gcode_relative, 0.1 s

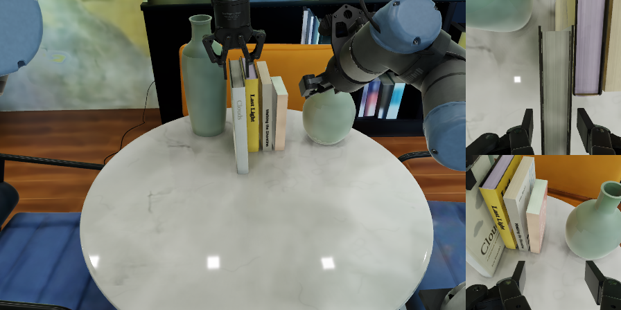R 405 -272 245, 72 12 -68, 19 -98 3, 60. L 518 -100 241, -1 -4 -100, 1 -100 4, 45. Camera -297 -59 616, 80 -3 -60, -5 -100 -3

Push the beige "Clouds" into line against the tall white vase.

T1 G91 G1 X11.3 Y-13.0 Z-1.1 A-2.3 B7.0 C-1.9 S66.2
T2 G91 G1 X-18.1 Y0.0 Z8.0 A0.0 B0.0 C0.0 S45.5
